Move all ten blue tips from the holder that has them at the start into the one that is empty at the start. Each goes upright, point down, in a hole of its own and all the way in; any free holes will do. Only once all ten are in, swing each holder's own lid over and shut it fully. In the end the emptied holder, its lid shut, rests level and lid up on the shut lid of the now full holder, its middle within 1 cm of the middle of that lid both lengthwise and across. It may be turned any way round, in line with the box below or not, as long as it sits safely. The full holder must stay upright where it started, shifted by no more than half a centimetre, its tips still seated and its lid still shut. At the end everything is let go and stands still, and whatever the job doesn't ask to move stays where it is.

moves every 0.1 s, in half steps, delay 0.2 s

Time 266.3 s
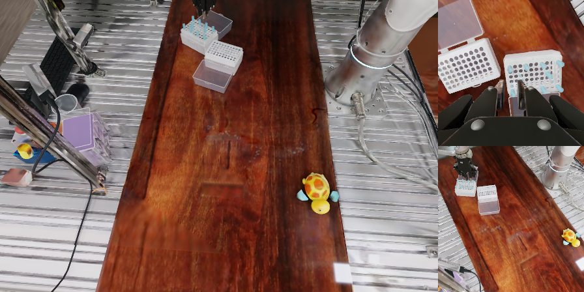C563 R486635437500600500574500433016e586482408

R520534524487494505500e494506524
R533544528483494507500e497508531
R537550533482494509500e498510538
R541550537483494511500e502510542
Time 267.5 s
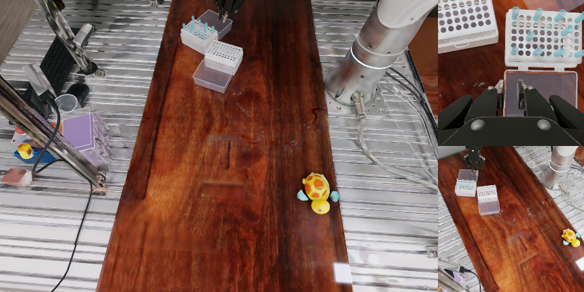C563 R503654459471592475581510443016e592487427

R515512511499502507500e510504515
R507506501e503502507
R501504497
hold
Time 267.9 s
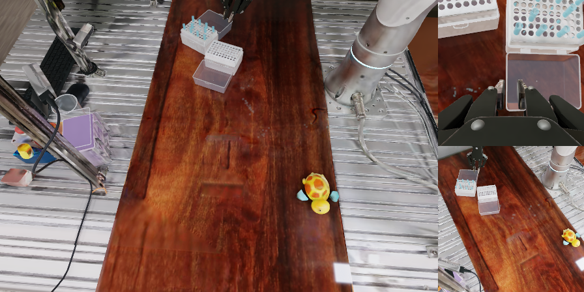C563 R506656461466590474580513441016e594488431

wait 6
R501510497
R503520497
R504526494
R504526494
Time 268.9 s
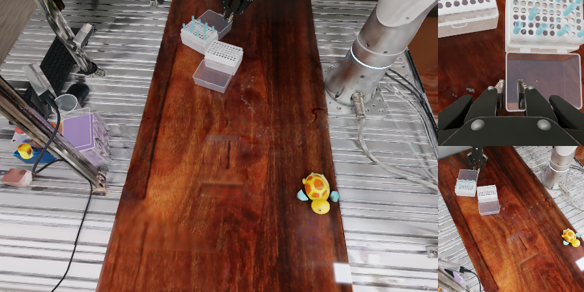C563 R506658461466590475580514441016e593488432

R501522497
R502520499
R503516501
R501512502
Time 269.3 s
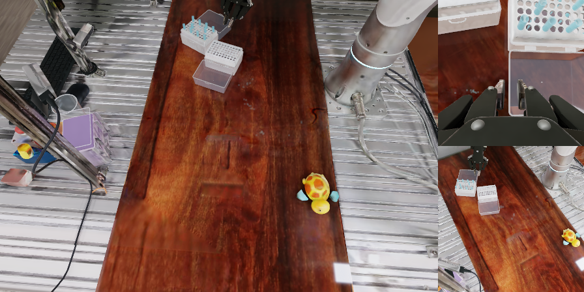C563 R506662461466590474580513441016e591490435

R501504502500500500484
R499500503500500500484
R500500504500500500486
R500500504
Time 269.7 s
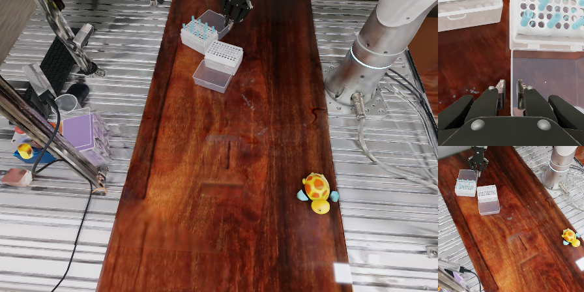C563 R506664461466590474580513441008e590491436

hold
R501498502
R503498501501500497498
R504498500503500497498
R506496498509498494498
R508494499512500491498
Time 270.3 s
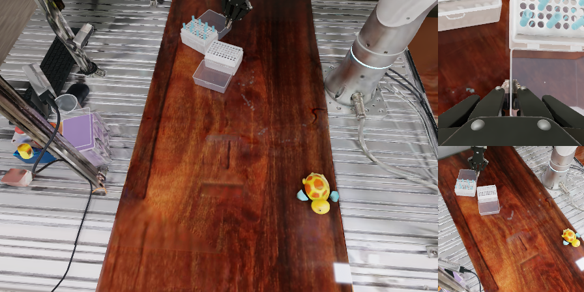C563 R506664461467591475580512441002e589490434

R509492496514498488498
R511492500518498486498
R511490500522498485498
R513488499524498484498
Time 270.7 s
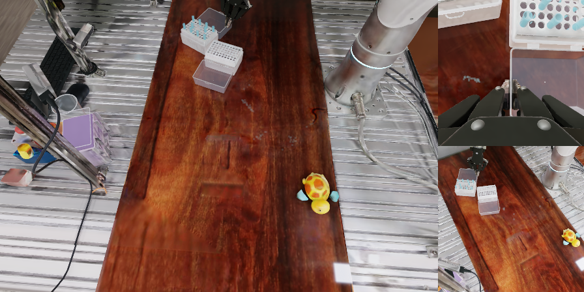C563 R506662461474595484581512442002e587488428

R513488499521498483498
R512490502521500483498
R508488503522500485498
R507486501522498485498
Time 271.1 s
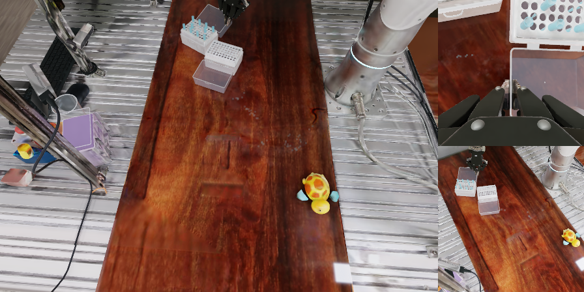C563 R506660461485599499582512444002e583485418

R504486500522498485498
R502486499522500485498
R499486498522500485498
R497486497521498483498
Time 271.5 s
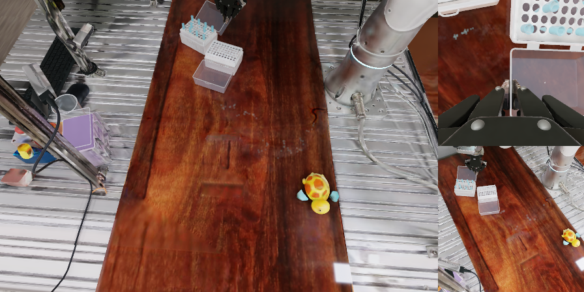C563 R505657460494599513583512446002e580484411

R494486496523498482498
R485484495524498484498
R484486491522496485498
R484488491522498485498
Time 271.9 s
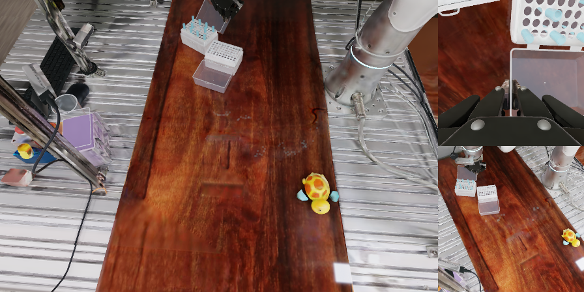C563 R505655459506596528585510447002e577484405

R484488491524498484498
R481488490524498484498
R480490488524498484498
R480492488524498484498
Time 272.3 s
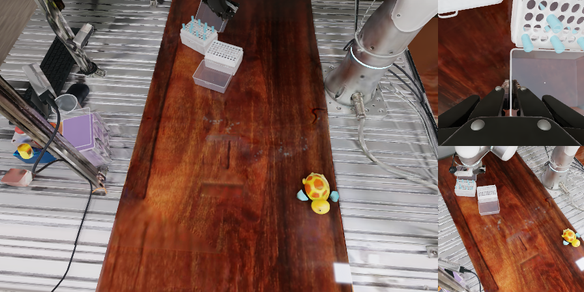C563 R504653458517588543586508449002e571486400

R480492487522496485498
R480492487522498485498
R481494486524498484498
R479496485524498484498
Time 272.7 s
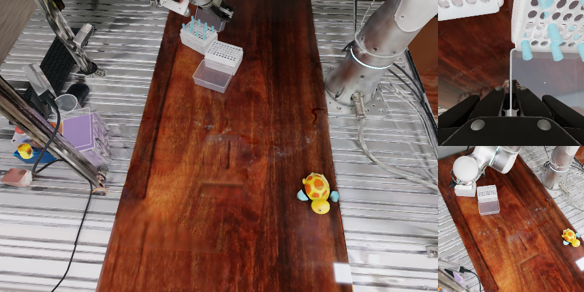C563 R503651456527577557587506451002e562490394

R479498485524498484498
R479498485522498485498
R481498484522500485498
R481498486524500484498
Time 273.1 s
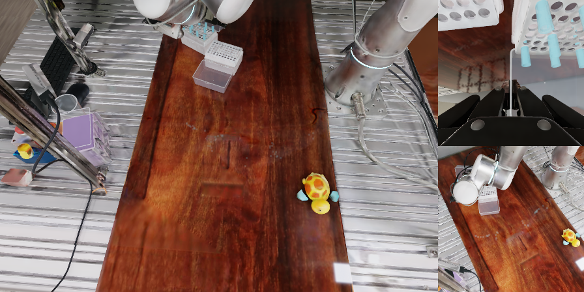C563 R501649454536561571588503452002e549499385

R482500488522500485498
R485502489520500486498
R488500492517500489498
R491500493515500490498
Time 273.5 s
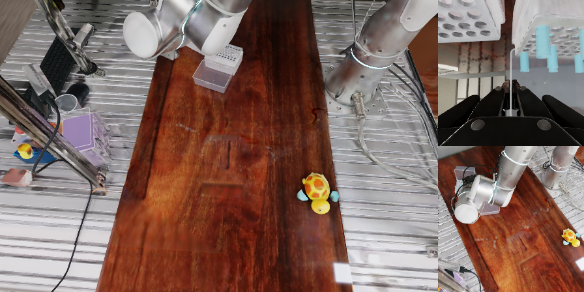C563 R499649452543544579588500452002e539509376

R494498496510500494498
R495498498509500494498
hold
hold
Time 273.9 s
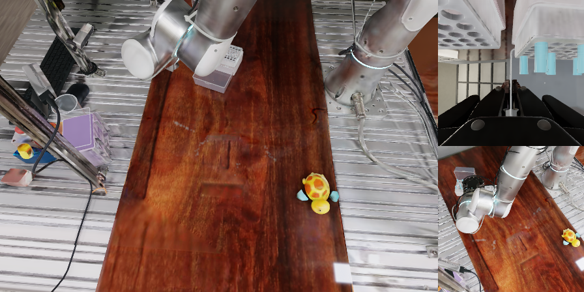C563 R499648451545535582588499452002e534516371

R498498501500500500514
R500498500500500500514
R500498500500500500514
hold
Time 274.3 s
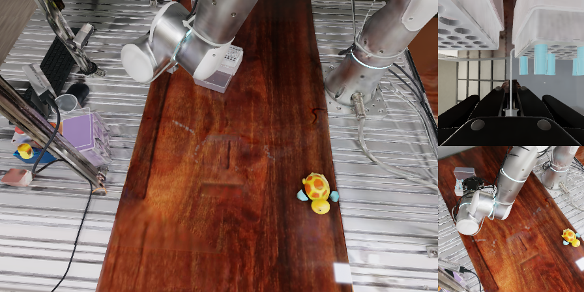C563 R498648451545534582588499452016e533517370

R496498495
R494496491
R492496490
R494498491
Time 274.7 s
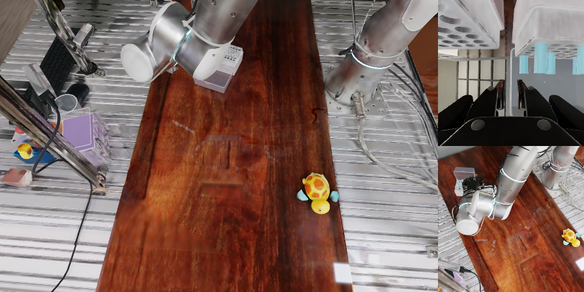C563 R498648451545534582588499452016e533517370

R494498491
R494498490
R494498490
R494498491e502496506
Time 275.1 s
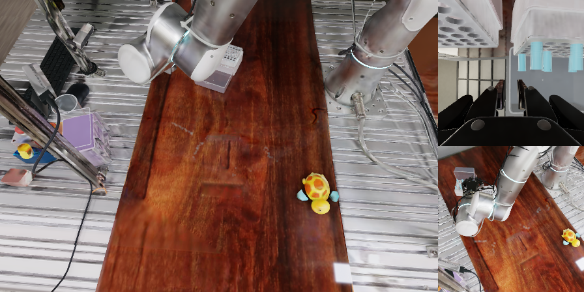C563 R497647449545534582588499452016e533518370

R497498493
R497500493
R498498494
R498498494
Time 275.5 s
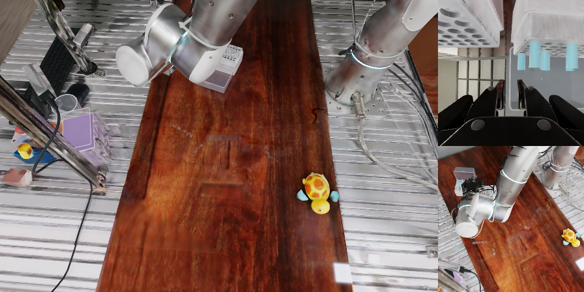C563 R496647448545534582588499452016e533518370

R498498494
R497498493
R497498493
R497498493
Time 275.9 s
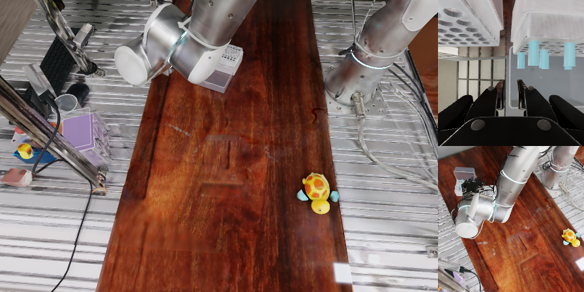C563 R496646447545534582588499452016e533518370

R497498493
R500498494
R500498494
R500498496
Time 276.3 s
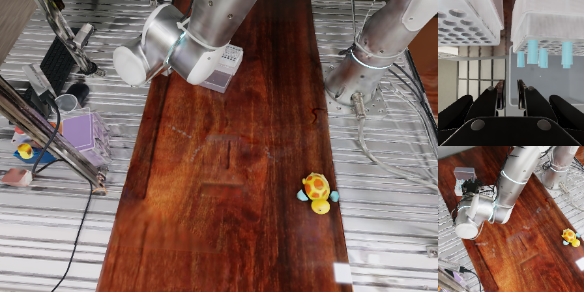C563 R495646446545534582588499452016e533518369

R499498496
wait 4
R501492497497502503500
R502484499493502505500
R501474502488502509500
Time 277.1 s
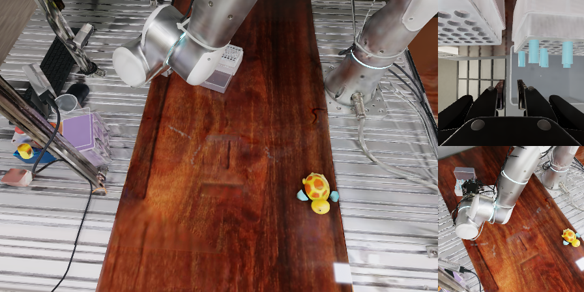C563 R496645445545534582588499452016e534516370

R503472503485502510500
R505478502488502507500
R508478503485504510500
R508480503479504513500
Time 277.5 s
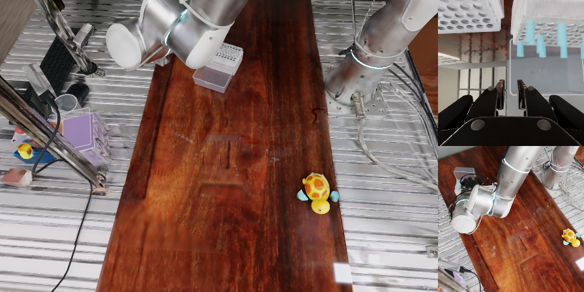C563 R495641445544543579587500451016e539509374

R506478509485502510500
R508480514485502510500
R511486517479502513500
R511484517487504510500
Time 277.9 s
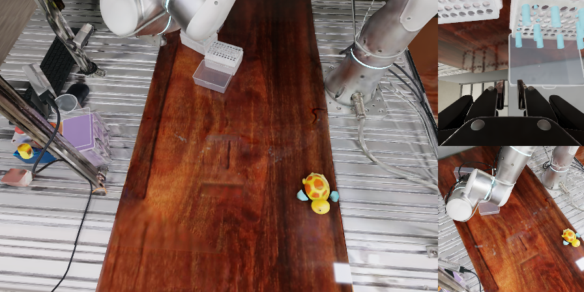C563 R495638445541555573587501450016e547500381

R513486523487506510500
R511496522479504513500
R510490524485504510500
R512492525485504510500
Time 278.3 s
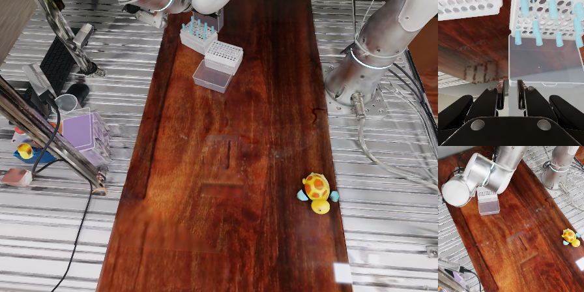C563 R495636447538567564586501449016e556494387

R511500522479502513500
R514494525487504510500
R515494526486506512500
R509502522478502515500
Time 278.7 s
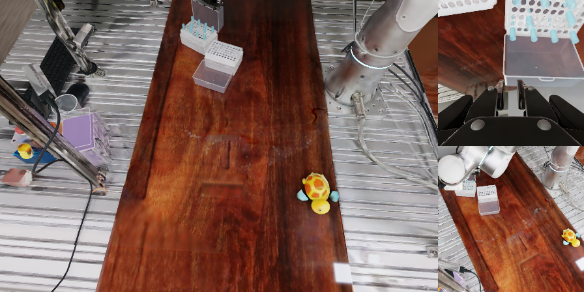C563 R497634453533577554584502446016e566488394

R512496525487504510500
R515498526487506510500
R509504522479502513500
R510498526487504510500
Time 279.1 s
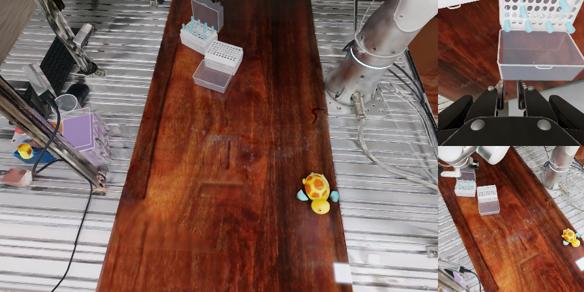C563 R497635455526586544584502446016e573485398

R511498528487506510500
R506504521477502513500
R509498527486506512500
R509498529487508512500
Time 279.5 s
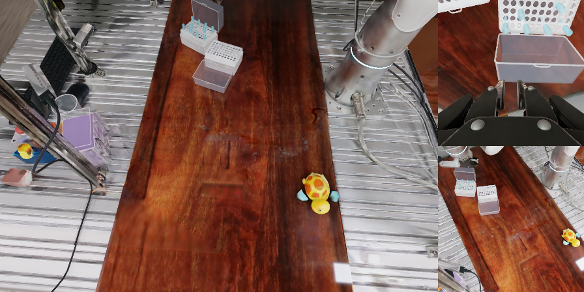C563 R497635458521592533584501445016e578483401

R504504522479502513500
R509500527487504510500
R504498531487506512500
R500504522478502515500
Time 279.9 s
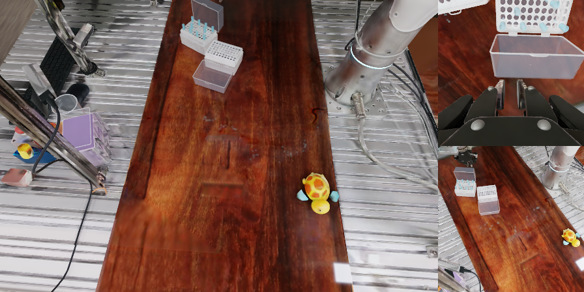C563 R499635464513597521582501442016e582482404

R504502526487506510500
R502504527488506509500
R498512516484502513500
R507522523485506510500
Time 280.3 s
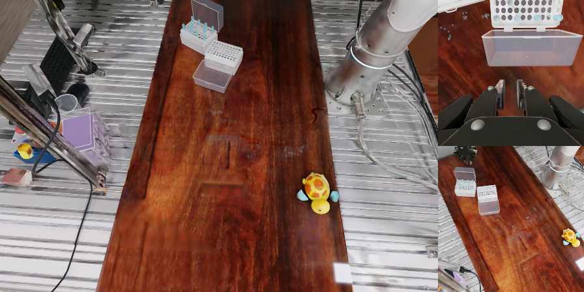C563 R498636465506599509582500443016e583482407

R507526519490504506500
R500530506494500502500
R500530500
R494528491
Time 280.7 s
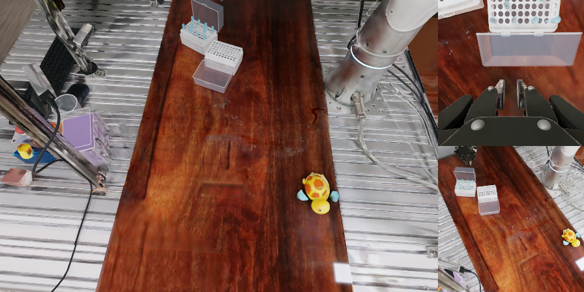C563 R499640468500600501581500441016e582483409

R494526490
R489514483
R487500479500500500500
R483490479
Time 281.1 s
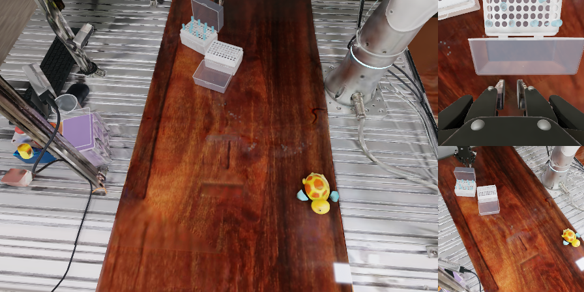C563 R498645467500600500581500441016e579484409

R484486481
R484488481
R484488481
R483490479
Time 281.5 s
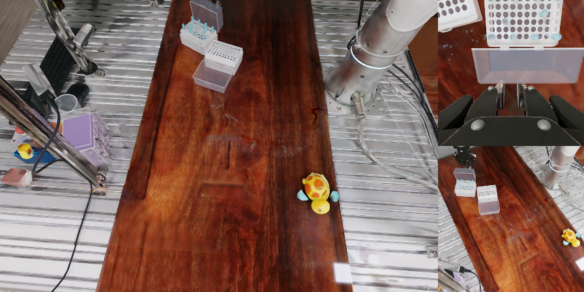C563 R495643463500600500581500441016e579484409

R483492479
R483494479
R483496479
R482498477
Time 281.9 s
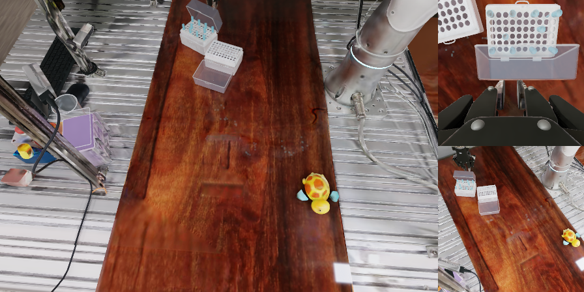C563 R492642459500600500581500441016e579484408

R482500477
R484504476
R485508478
R485510478
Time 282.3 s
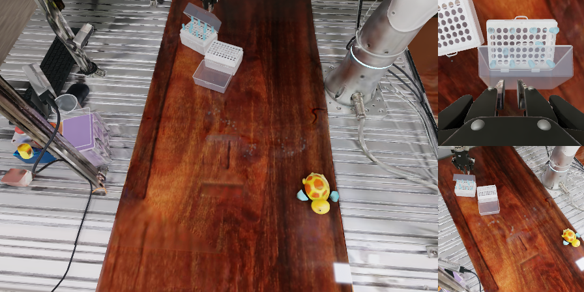C563 R488642454500600500581500441016e578484407

R484512481
R484514481
R486516480
R486518482
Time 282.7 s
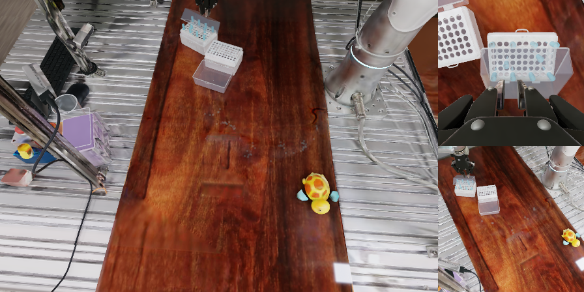C563 R485644450500600500581500441016e576485406

R486518482
R489520483
R487522484
R490522487
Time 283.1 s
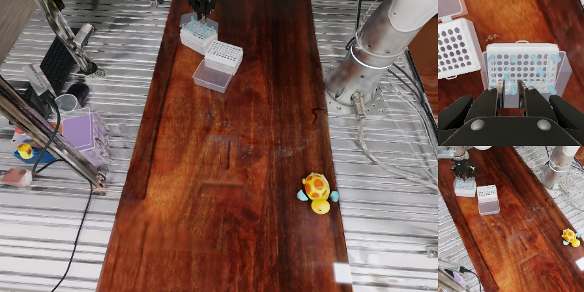C563 R483647446500600500581500441016e573486406

R491522488
R493518492
R495516493
R496512495
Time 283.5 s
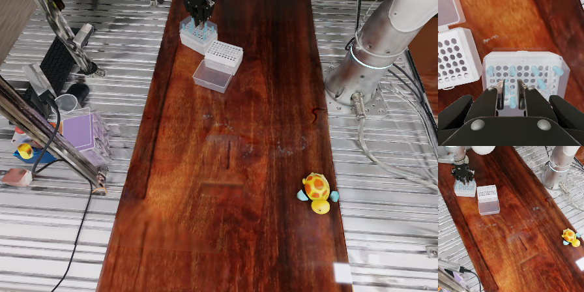C563 R481650444500600500581500441016e570487405

R497508497
R497506499e499502509
Re502502510
R497490499
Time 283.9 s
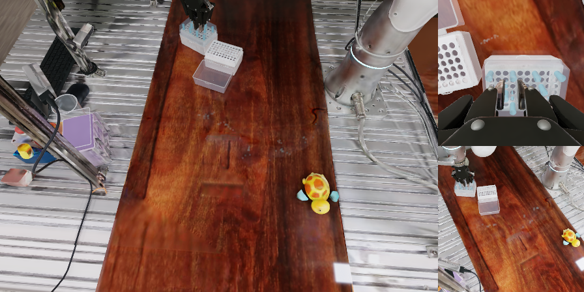C563 R480652443500600500581500441016e569488406

R498478501
R494480502
R493476505
R500474504
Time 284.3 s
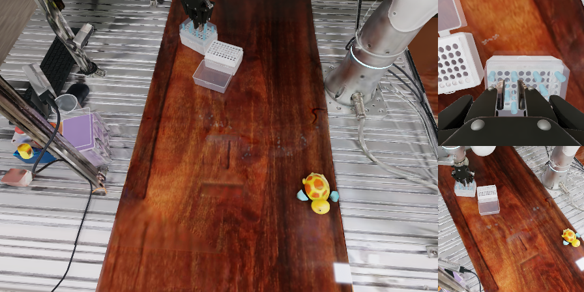C563 R480649442500600500581500441016e570487406

R497478503
R497476503
R503474503
R501480504
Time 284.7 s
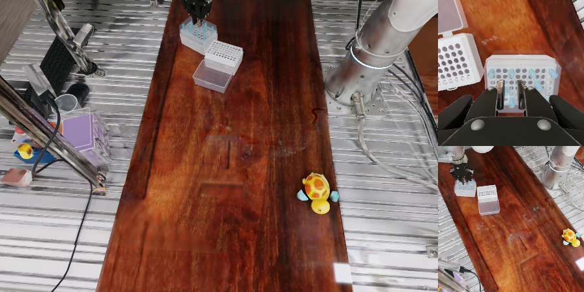C563 R480646442500600500581500441016e573486406

R498490505
hold
hold
hold
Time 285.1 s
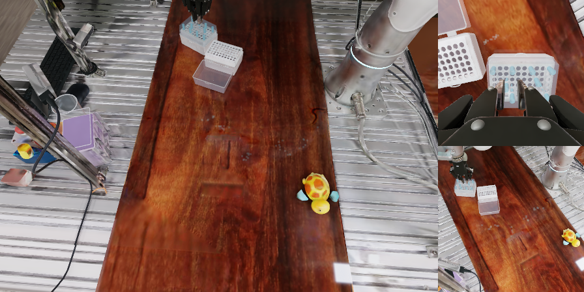C563 R480643443500600500581500441016e574485406

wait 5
R503504490501500497500e497500497
R509516464503500490500e487504490
R519534428506496483500e474508478
R532548397511492474500e459512467
